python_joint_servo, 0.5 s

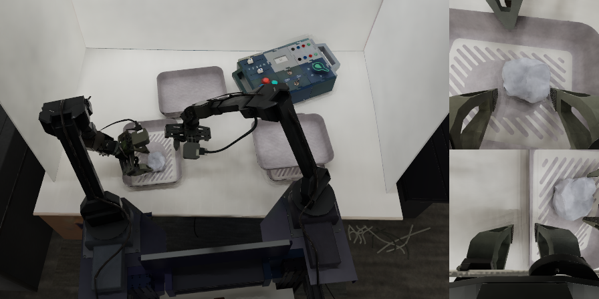R joints 45 32 13 20 35 -148, 291 79 38, -1 30 -95, 2 95 30, 30. L joints 8 16 55 -67 38 149, 255 198 36, 8 -55 -83, -99 -14 0, 67. Camera -425 15 1233, 50 -6 -86, -12 -99 0
right.servo_j([0.791, 0.560, 0.222, 0.343, 0.615, -2.588])
right.gripper.move(0.030)
left.servo_j([0.132, 0.288, 0.958, -1.161, 0.663, 2.609])
left.gripper.move(0.067)

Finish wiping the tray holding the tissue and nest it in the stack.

right.servo_j([0.803, 0.614, 0.198, 0.357, 0.586, -2.595])
right.gripper.move(0.000)
left.servo_j([0.002, 0.328, 0.951, -1.290, 0.610, 2.616])
left.gripper.move(0.068)
